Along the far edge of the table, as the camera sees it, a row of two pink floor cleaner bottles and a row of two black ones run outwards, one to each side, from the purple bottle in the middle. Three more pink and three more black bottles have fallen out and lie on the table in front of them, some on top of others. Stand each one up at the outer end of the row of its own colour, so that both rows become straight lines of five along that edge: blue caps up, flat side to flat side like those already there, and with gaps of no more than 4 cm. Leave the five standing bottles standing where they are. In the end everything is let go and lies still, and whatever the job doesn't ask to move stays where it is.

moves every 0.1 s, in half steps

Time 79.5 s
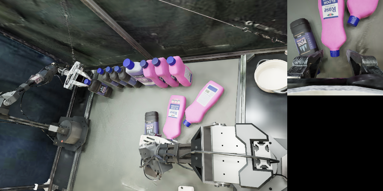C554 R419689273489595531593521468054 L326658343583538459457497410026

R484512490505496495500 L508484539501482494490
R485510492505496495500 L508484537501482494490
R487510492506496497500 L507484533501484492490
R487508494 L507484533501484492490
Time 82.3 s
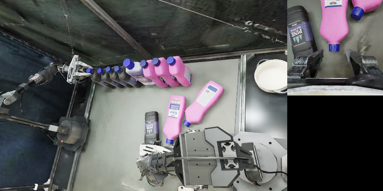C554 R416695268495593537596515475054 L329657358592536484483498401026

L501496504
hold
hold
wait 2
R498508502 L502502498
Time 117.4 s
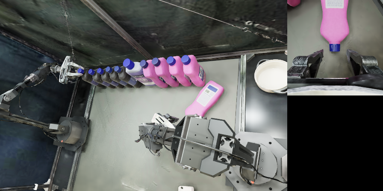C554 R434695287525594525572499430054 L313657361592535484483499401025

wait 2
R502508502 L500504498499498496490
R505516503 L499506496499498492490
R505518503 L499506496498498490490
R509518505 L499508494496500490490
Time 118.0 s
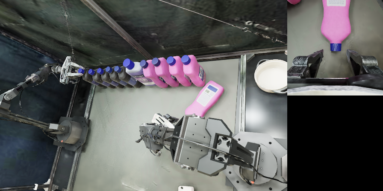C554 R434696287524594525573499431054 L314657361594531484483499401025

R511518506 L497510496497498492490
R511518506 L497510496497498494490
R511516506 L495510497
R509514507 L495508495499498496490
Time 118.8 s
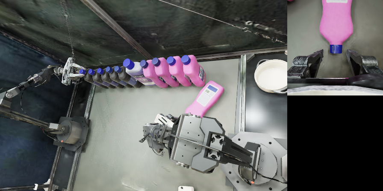C554 R434701288524594525573500432054 L314658361595527484483499401025

R511510506 L495508497
R511510506 L495508497
R511512506 L495508495
R511514506 L495510495
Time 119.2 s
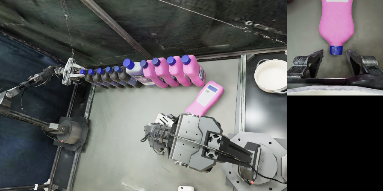C554 R435702288524594525573500432054 L314659361595526484483499401025

R513514506 L495510495
R513514506 L493510497
R513512506 L493508497
R511508504 L494508499
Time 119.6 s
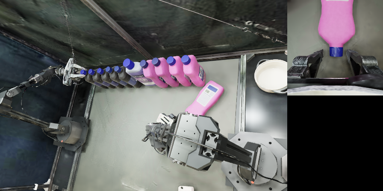C554 R435704289524594525573500432054 L314660361595526484483499401025

R511504504 L495506497
R511504502 L495504497
R509504503 L495506497
R509504503 L495504497
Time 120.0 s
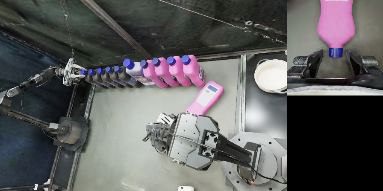C554 R436704289524594525573499431054 L314660361595526484484499401025

R507502503 L498504498
R505500503 L498504498
L497504496
hold
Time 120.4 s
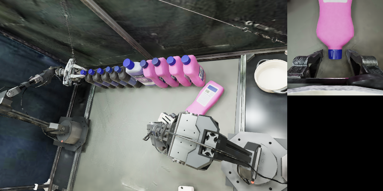C554 R437705289525594525572499431054 L314660361596525485484499401025

hold
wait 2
R500500500500498500460 L500502500498502500530
R500500500500498500460 L500502500498502500530
R498498500500500500460 L500502500500500500524
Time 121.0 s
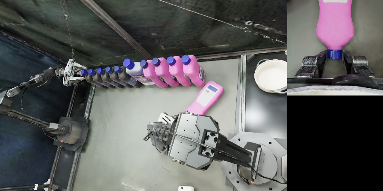C554 R437705289525594525572499431030 L314660360595525484484499401051

R500498500500500500471 L500502502500500500506
R500500500500500500471
R500500500500500500471
hold
R498488500497500505490 L494494503
R500476500491500510490 L490490504
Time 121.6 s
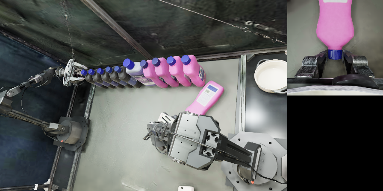C554 R437704289524594523573499431030 L313660360595525484484499401054

R498466500488500514490 L487486504
R500464502486502516490 L484484503
R501464504488502514490 L484480503
R501464504488502514490 L482478503
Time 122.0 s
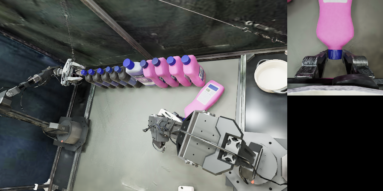C554 R437699290517597516573499431030 L311659361595525484484497401054

R503464504486502514490 L482476503
R501464504486502514490 L482476503
R501464506488504514490 L482476501
R501462506488504516490 L482474499
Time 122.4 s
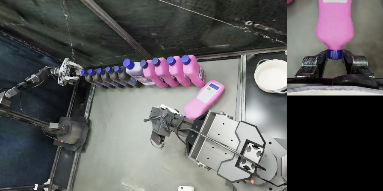C554 R439693290509599507573498432030 L307656361595525484484497401054

R499460508486504516490 L480474499
R497460509486504516490 L480474499
R498460511486504516490 L480474499
R498460511486504516490 L481476497
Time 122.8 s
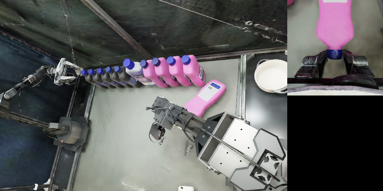C554 R440688291502600498573498432030 L304653361596525484484498401054

R498462512488506516490 L483476497
R496462513488506516490 L483476497
R496462513486504516490 L483476497
R496460515487504518490 L483478497
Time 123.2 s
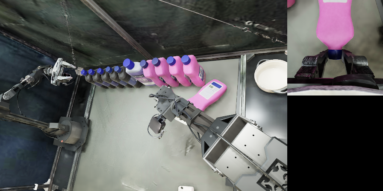C554 R441683292494599490572498431030 L301650360596525484484498401054

R496460515487504518490 L489482498
R498460514487506518490 L494488499
R499460516487504518490 L498492500
R498462514486504516490 L500492500
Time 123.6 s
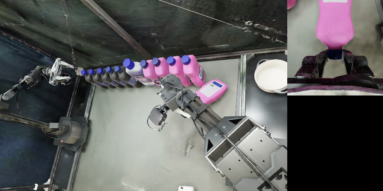C554 R443678294485597482571498430030 L300649360596525484484498401054

R499462516486504516490 L500492500
R499462516487504518490 L500492500
R501462518487504518490 L500494500
R501462518487506518490
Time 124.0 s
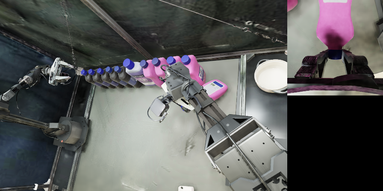C554 R445673297476594475570498429030 L300649360595525484484499401054

R501464518485506519490
R501464520485504519490
R502466522485504519490
R501466520485504519490
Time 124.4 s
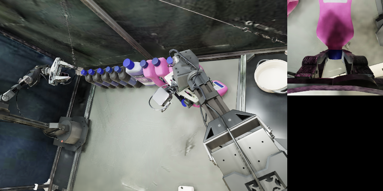C554 R447668299467588467569498427030 L300648360595525484484499401054

R504466522485504521490
R506466521485504521490
R506468523485504521490
R506468523485504521490
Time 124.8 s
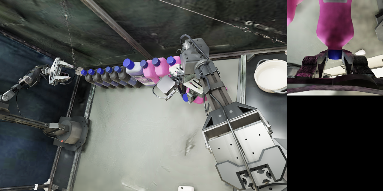C554 R449664302458581460567498426030 L300648360595525484484499401054

R506470523485506521490
R508468525485506523490
R508472525485504523490
R510470523485506523490
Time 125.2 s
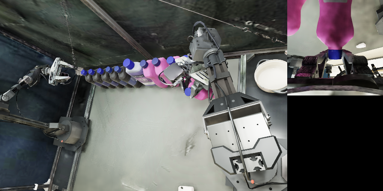C554 R452660305448572454565499424030 L300648360595525484484499401054

R512470522487508520490
R513470520487508520490
R514468522487510520490
R516468522491512520490
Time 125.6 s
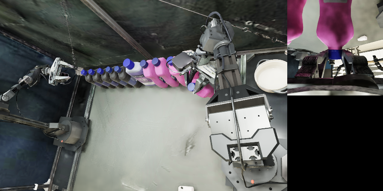C554 R456657308439563452560498420030 L300648360595525484484499401054

R515468520493514519490
R518468521493516517490
R518468521493516517490
R518470523495518519490
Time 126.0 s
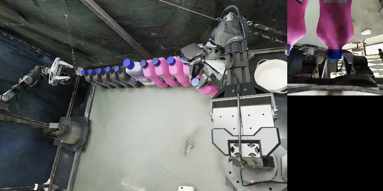C554 R460654310430555455553498415030 L300648360595525484484499401054

R516470526495522519490
R517474528495524519490
R513478530493524519490
R509482533493526517490
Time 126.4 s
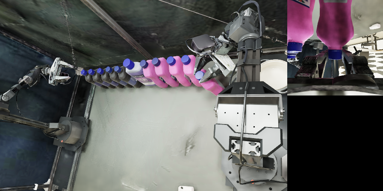C554 R463651315420548465540500409030 L300648360595525484484499401054

R509484533495528517490
R506486536497530517490
R504488536496530515490
R502488536496528515490
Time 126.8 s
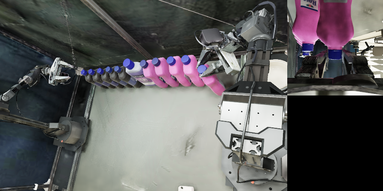C554 R465651320412542478524500403030 L300648360595525484484499401054

R498490527498520512490
R496490527500518510490
R496490527499520508490
R499490529499520508490
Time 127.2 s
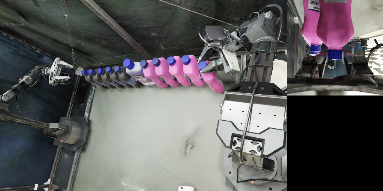C554 R465651324409540487514499401030 L300648360595525484484499401054

R498488527501520508490
R498486525501518508490
R498486523501516508490
R497482521503516508490
